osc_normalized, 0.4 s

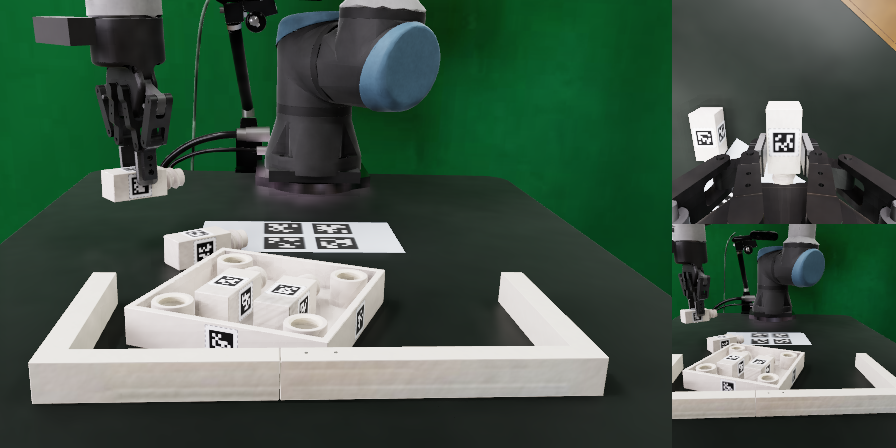R 313 -209 89, -3 4 -100, -80 -60 0, 28. Camera 1080 -62 239, -96 9 -27, 8 100 4

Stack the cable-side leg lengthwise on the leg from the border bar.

[0.614, 0.410, -0.004, -0.001, -0.003, 0.336, 1.00]
